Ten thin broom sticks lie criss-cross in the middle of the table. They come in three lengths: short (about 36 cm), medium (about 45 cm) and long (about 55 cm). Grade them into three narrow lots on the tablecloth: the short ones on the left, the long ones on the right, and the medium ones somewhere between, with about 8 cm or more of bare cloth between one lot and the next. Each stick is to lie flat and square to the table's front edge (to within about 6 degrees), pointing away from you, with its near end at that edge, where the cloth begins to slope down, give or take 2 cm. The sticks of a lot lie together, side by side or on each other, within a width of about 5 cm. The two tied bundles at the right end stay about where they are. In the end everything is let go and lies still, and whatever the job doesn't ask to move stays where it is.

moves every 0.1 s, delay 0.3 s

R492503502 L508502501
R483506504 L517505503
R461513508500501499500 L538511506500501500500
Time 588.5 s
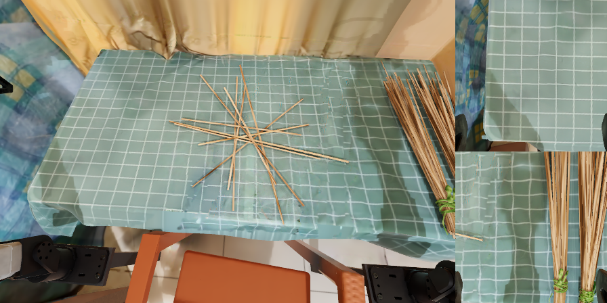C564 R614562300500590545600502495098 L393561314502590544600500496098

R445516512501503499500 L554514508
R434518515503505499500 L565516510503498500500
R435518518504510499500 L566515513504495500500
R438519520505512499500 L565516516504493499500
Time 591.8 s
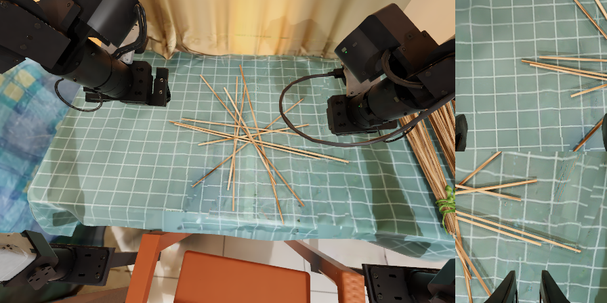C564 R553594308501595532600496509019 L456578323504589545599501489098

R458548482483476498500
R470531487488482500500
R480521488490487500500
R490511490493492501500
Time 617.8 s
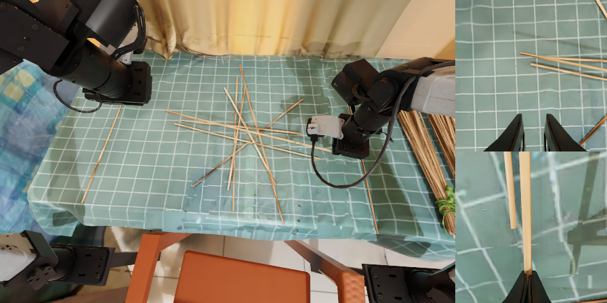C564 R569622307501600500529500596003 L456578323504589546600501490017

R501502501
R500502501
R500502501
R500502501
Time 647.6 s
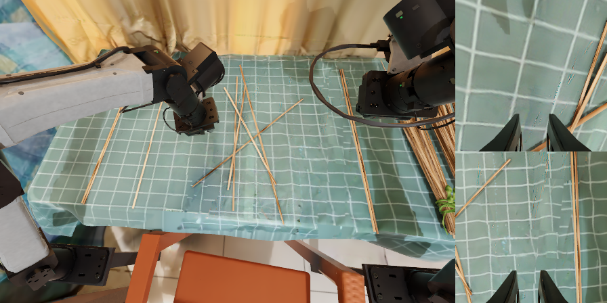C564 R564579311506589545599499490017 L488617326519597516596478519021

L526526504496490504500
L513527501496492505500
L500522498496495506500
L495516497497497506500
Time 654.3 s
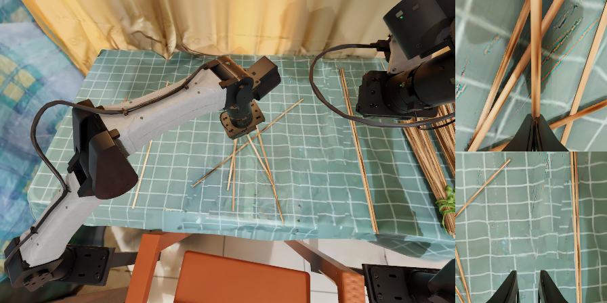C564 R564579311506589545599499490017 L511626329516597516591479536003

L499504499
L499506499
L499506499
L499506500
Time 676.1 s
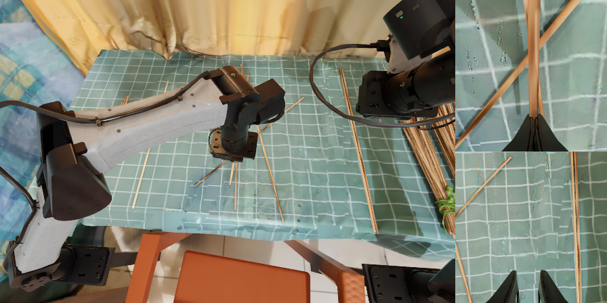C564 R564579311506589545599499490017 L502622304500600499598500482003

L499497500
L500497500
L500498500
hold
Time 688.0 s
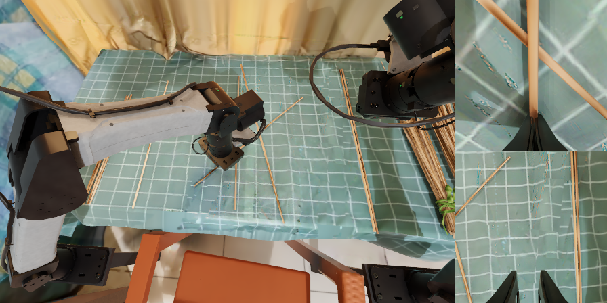C564 R564579311506589545599499490017 L494631305499600499565500424003

L499479499
L500482500
L502482501
L503482502
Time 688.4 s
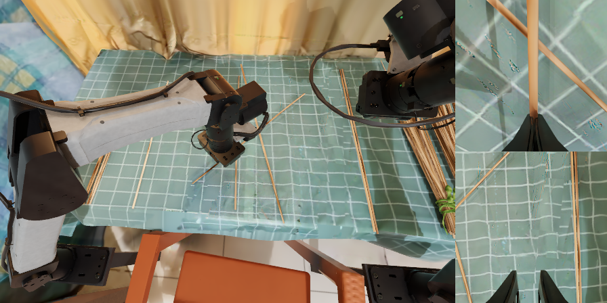C564 R564579311506589545599499490017 L494625305498600498565500424003

L503482502502500497497
L503484502502500497497
L502487501
L502488502
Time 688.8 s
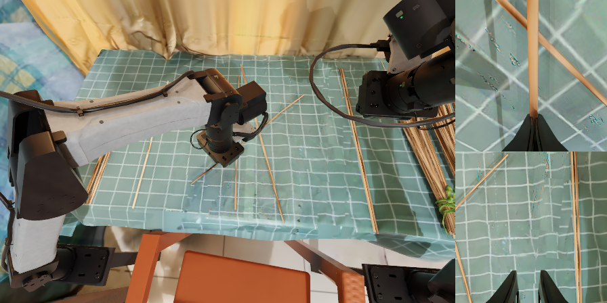C564 R564579311506589545599499490017 L494624305497600498565500424003

L502489502
L502491501
L501496501
hold
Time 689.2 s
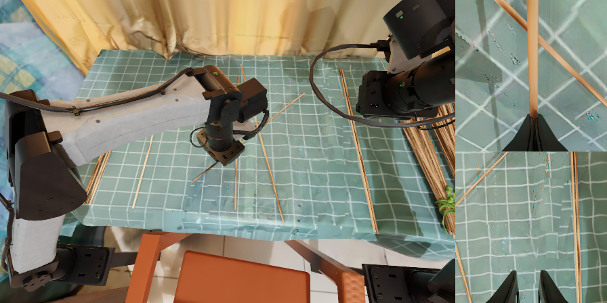C564 R564579311506589545599499490017 L494623305498600498565500424003

L500502500
L500503500
L500503500
L500502500
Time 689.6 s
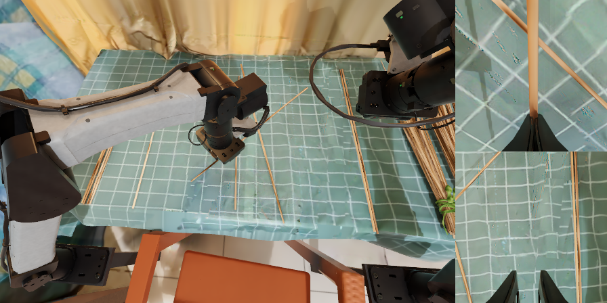C564 R564579311506589545599499490017 L495620305500600500565500424003

L500502500
L500502500
L500502500
L500502500
L500502500
L499495500
L498488500
R494506502498499500500 L490479499499496500497
R489512503497498500500 L481473498499493501497
R474529507491495500500 L465477496499487501497
R460543510487493501500 L452482495500483500497
R449554513484491502500 L436491495500476500497
R444555514483491503500 L434496499501472499497
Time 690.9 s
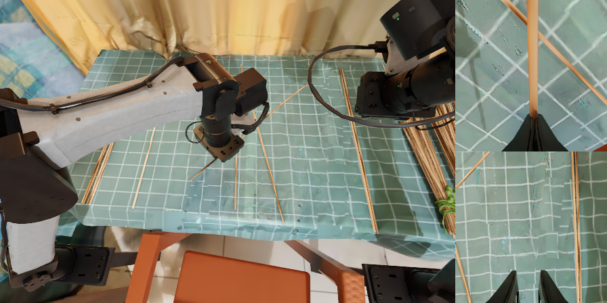C564 R563581312506590544600498491017 L493616305500600500567500426003

R443553514484491504500 L433502501503469498497
R443552514484490504500 L433505501503468497497
R445552510483490503500 L434518500503469497497
R447553508482490501500 L437528501504470497497
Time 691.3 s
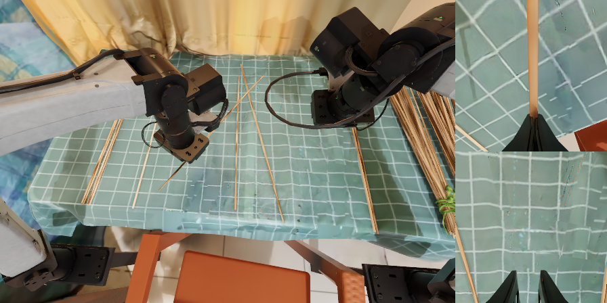C564 R550598315505596527600495499017 L471612301497600497582501443003

R455547504483491500500 L449535502504474498497
R464542499483491499500 L460536503504479498497
R478530493486493498500 L477530507504486497497
R487520491488495498500 L487525508505491497497
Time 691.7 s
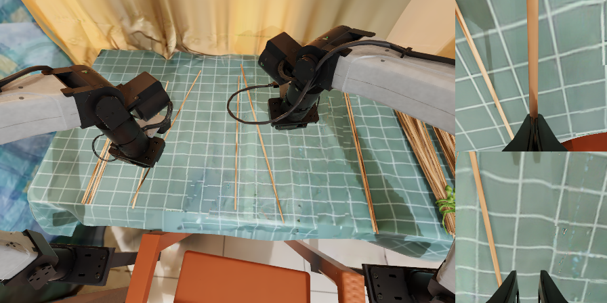C564 R532615323500599514600499508017 L447618299498600497596502473003

R495512488491496498500 L496517509505495497497
R499507489493497498500 L500512507504497498497
R501507489494498498500 L500507506503498499497
R501507490494498498500 L498506503
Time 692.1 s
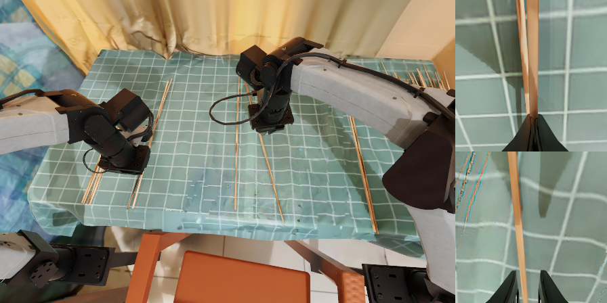C564 R523624325500600505599500513017 L438627299499600497599501487003

R500507492495498499500 L496506500
R499507492495498499500 L495506499
R500508493496498499500 L495505499
R500506495497499499500 L495505499
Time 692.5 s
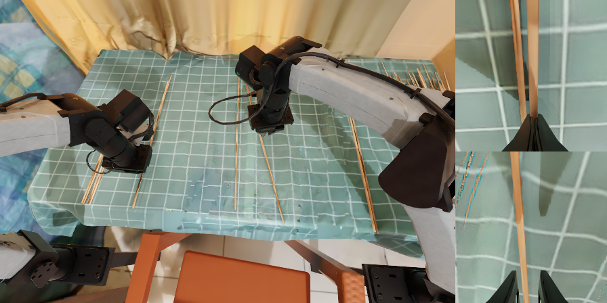C564 R523624324500600503599500514017 L439628301501600501599499488003

R500503497 L496504499
L497503500
L498501501
L498501501
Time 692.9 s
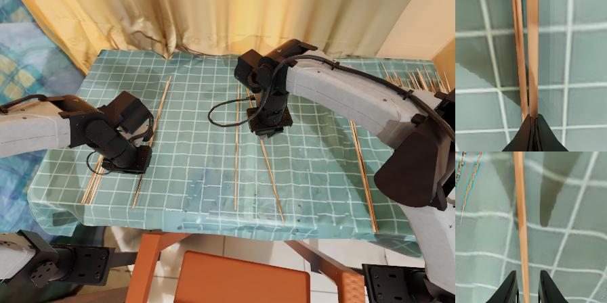C564 R523625322501600499599499516017 L439629300501600501599499489003

hold
hold
hold
hold
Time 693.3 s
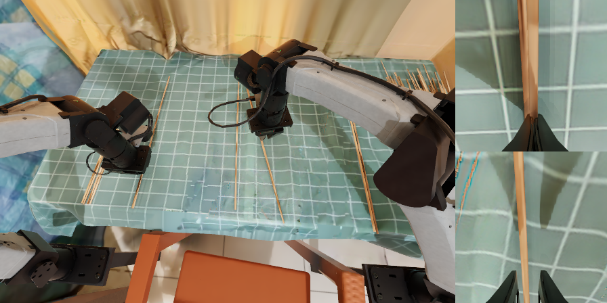C564 R523625322501600499599499516017 L438629300500600501599500490003

R499503500500500500508 L500501499499500500515
R498506499500500500508 L500501499499500500515
R497511498500500500505 L500498499499500500512
R497517498 L500495499
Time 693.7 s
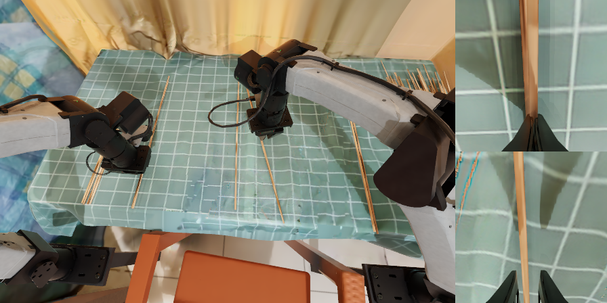C564 R523625322501600499599499516019 L438629301500600501599500490004

R498519498 L501479499
R498518500 L501462500
R498514502 L508440509505500499500
R498512502 L513426515510500498500
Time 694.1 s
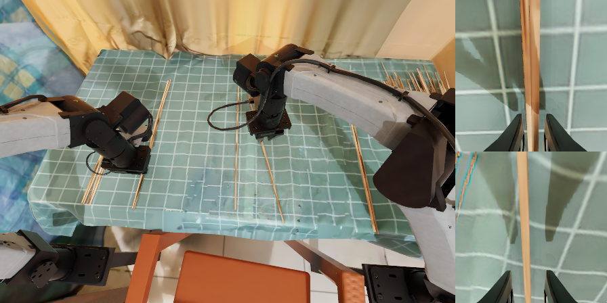C564 R523628321501600498599499516025 L438629300500600500599500490017

R499510502 L520421522516500498500
R500510501 L524422526520500499500
R500508500 L526425528522500500500
R500507500 L525427531523499500500
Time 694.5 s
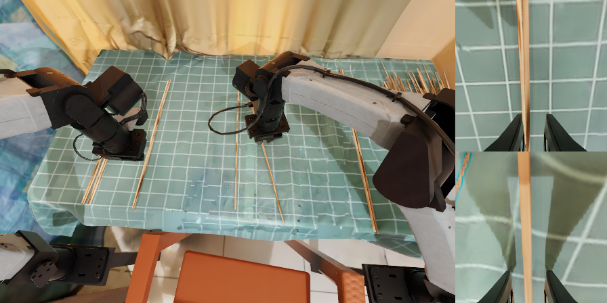C564 R522631321501600499599499517025 L441613306502600508600499490017

R500506500 L521438530521499500500
R500506500 L518450527518498501500
R501506500 L511470519512498502500
R501505499 L508481513509499502500
